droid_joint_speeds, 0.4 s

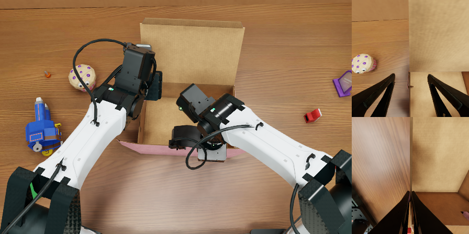R joints 40 100 70 -60 -1 -46, 238 -52 89, 0 0 -100, 100 -8 -1, 2. L joints -21 95 66 -24 -10 -13, 412 114 151, 62 -7 -78, -10 -100 1, 61. Camera 23 42 902, 35 -1 -94, -3 -100 0

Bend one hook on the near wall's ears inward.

[0.00, 0.00, 0.00, 0.00, 0.00, 0.00, 1.00, 0.18, -0.14, 0.04, -0.57, 0.18, 0.26, 0.29]
